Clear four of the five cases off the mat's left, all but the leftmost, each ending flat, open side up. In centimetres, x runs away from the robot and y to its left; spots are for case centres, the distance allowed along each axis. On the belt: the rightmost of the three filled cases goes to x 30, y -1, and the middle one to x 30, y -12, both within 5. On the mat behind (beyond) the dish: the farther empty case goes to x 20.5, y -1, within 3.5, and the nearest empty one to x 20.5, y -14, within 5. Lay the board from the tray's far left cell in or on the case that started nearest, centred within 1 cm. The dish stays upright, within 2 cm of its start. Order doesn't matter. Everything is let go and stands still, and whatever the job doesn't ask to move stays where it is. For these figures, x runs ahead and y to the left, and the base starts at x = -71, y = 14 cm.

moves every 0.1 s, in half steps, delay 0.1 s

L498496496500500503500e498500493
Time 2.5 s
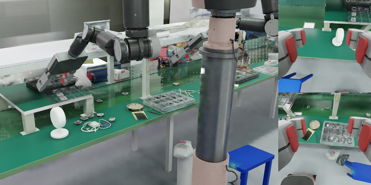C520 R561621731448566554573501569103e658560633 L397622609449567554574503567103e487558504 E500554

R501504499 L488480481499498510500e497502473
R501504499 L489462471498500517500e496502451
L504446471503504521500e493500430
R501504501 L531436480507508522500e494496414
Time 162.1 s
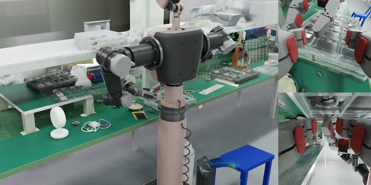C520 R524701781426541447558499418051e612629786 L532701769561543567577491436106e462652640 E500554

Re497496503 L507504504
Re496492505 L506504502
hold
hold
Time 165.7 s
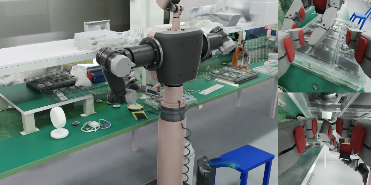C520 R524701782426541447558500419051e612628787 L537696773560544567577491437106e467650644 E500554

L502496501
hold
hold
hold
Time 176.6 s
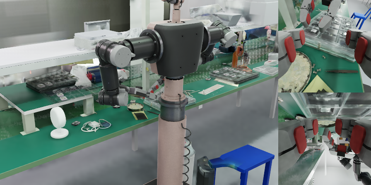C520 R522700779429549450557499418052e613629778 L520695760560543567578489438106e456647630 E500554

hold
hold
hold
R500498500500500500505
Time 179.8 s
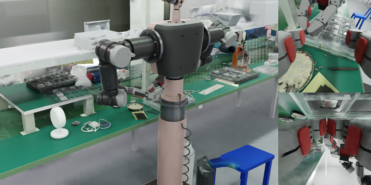C520 R512702775428549450557499418013e609633774 L518695759560543567578490438106e455647629 E500554

R498500496
hold
R505492504
R511484509
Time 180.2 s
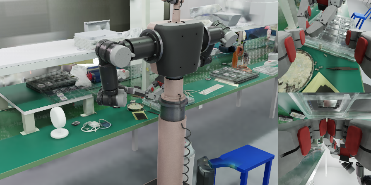C520 R512702774429549450557499418013e609633773 L518695759560543567578490438106e455647629 E500554

R517482511500500500519
R523482513500502500519
R535492521500502500528
R542502527500500500524
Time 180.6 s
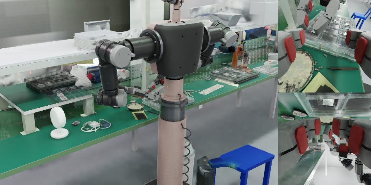C520 R517699777428549450557500418047e611633774 L518695759560543567578490438106e455647629 E500554

R523502519500500500506
R506502508
hold
R500500500500500500507
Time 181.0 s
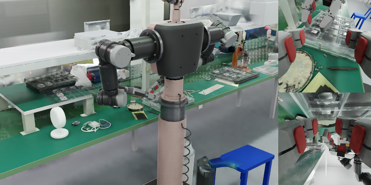C520 R521700779428549450557499418054e613631776 L518695759560543567577490438106e455647629 E500554

hold
hold
hold
hold
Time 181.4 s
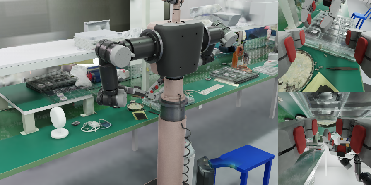C520 R521700779428549450557499418055e613631777 L518695759560543567577490438106e455647629 E500554

hold
hold
R500500500500500500505
hold
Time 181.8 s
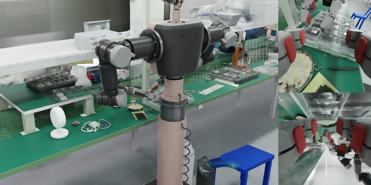C520 R521700779428549450557499418054e613631777 L518695759560543567577490438106e455647629 E500554

hold
hold
R500498500500500500505
hold
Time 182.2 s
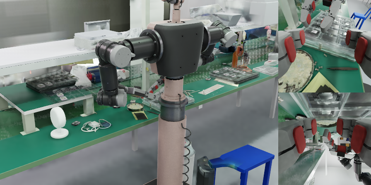C520 R521700779428549450557499418052e613631777 L518695759560543567577490438106e455647629 E500554

hold
R500500500500500500505
hold
hold
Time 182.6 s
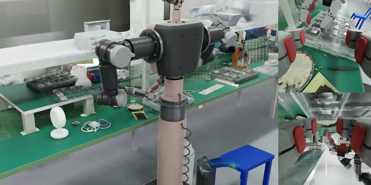C520 R521700779428549450557499418050e613631777 L518695759560543567577490438106e455647629 E500554

hold
R500500500500500500506
hold
hold
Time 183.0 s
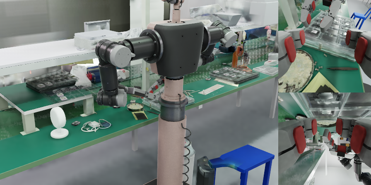C520 R521700779428549450557499418048e613631777 L518695759560543567577490438106e455647629 E500554

R500500500500500500505
hold
hold
hold
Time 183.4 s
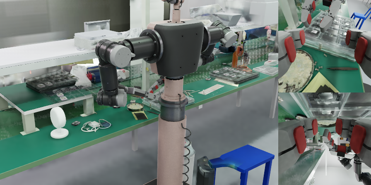C520 R521700779428549450557499418049e613631777 L518695759560543567577490438106e455647629 E500554

R500498500500500500505
R500500500
hold
hold
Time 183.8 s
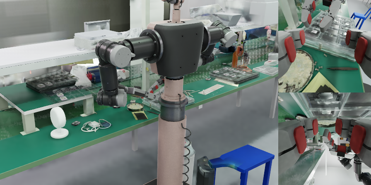C520 R521700779428549450557499418052e613631777 L518695759560543567577490438106e455647629 E500554

hold
hold
hold
R500498500500500500505
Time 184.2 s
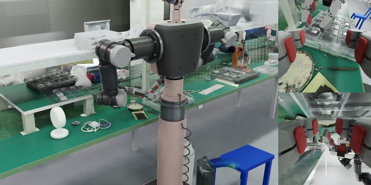C520 R521700779428549450557499418055e613631777 L518695759560543567577490438106e455647629 E500554

hold
hold
hold
hold
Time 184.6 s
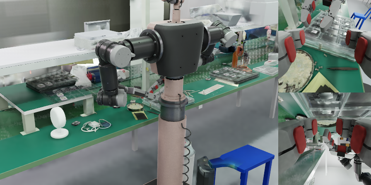C520 R521700779428549451557499417055e613631777 L518695759560543567577490438106e455647629 E500554

hold
hold
R500500500500500500505
hold
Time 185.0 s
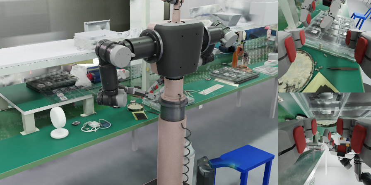C520 R521700779428549451557499417053e613631777 L518695759560543567577490438106e455647629 E500554

hold
hold
hold
hold
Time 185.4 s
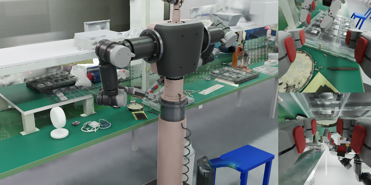C520 R521700779428549451557499417053e613631777 L518695759560543567577490438106e455647629 E500554

hold
R500500500500500500505
hold
hold
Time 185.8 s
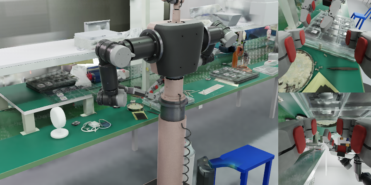C520 R521700779428549451557499418051e613631777 L518695759560543567577490438106e455647629 E500554

hold
R500500500500500500506
hold
hold
